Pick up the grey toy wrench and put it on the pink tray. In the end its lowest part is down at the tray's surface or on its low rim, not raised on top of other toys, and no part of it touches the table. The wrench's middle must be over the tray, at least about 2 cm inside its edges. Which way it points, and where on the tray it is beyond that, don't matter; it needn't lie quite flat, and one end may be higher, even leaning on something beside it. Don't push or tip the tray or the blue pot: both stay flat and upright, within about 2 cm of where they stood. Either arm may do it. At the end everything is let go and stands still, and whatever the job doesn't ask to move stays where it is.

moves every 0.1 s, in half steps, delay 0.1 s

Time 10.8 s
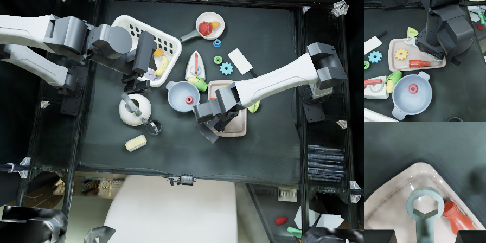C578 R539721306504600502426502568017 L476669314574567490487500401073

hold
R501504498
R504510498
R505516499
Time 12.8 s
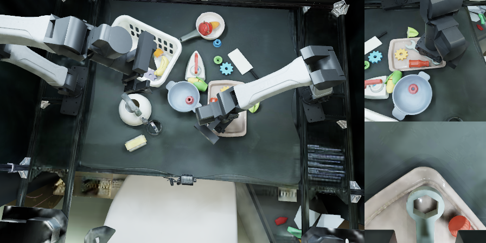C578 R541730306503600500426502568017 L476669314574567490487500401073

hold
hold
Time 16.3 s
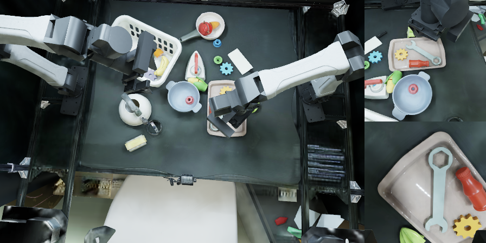C578 R550710308504600500427503568036 L476669314574567490487500401073

done
